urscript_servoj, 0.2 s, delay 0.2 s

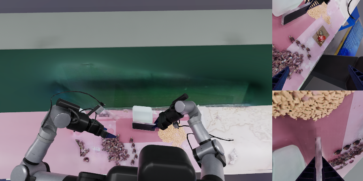R joints -52 -25 28 -60 -77 87 31, 374 -38 57, -24 51 -82, -95 3 30, 10. L joints -8 72 15 -118 119 87 86, 263 202 285, 0 -73 -69, -48 -61 64, 103. Camera 44 59 1234, 45 3 -89, 8 -100 1
servoj([-0.9011, -0.4434, 0.4865, -1.0520, -1.3514, 1.5244, 0.5329]) # right
rq_move(230) # right
servoj([-0.1424, 1.2558, 0.2589, -2.0669, 2.0743, 1.5232, 1.5037]) # left
rq_move(2) # left

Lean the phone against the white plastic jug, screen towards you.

servoj([-0.9076, -0.4381, 0.4876, -1.0300, -1.3520, 1.5205, 0.5209]) # right
rq_move(255) # right
servoj([-0.1404, 1.2596, 0.2570, -2.0668, 2.0772, 1.5190, 1.5062]) # left
rq_move(0) # left
